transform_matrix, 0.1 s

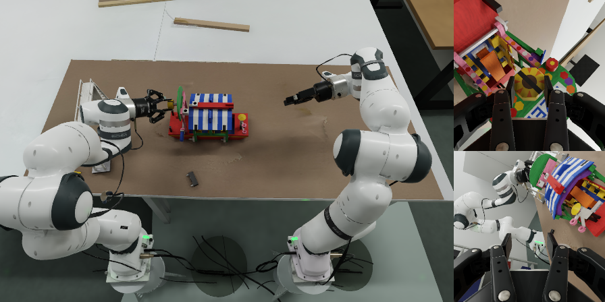R 469 -255 278, -23 96 -18, 42 -7 -90, 52. L 511 225 191, 50 -72 -48, 70 1 71, 38. Camera -189 -7 1126, 46 -1 -89, 0 -100 2
right matrix: 0.876 0.425 -0.229 0.469 0.282 -0.067 0.957 -0.255 0.391 -0.903 -0.178 0.278; gripper: 0.052
left matrix: 0.508 0.705 0.496 0.511 0.693 0.008 -0.721 0.225 -0.512 0.710 -0.484 0.191; gripper: 0.038

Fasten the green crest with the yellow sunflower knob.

right matrix: 0.876 0.425 -0.229 0.469 0.283 -0.067 0.957 -0.255 0.392 -0.903 -0.179 0.278
left matrix: 0.503 0.711 0.491 0.511 0.693 0.007 -0.720 0.221 -0.516 0.703 -0.490 0.192; gripper: 0.000
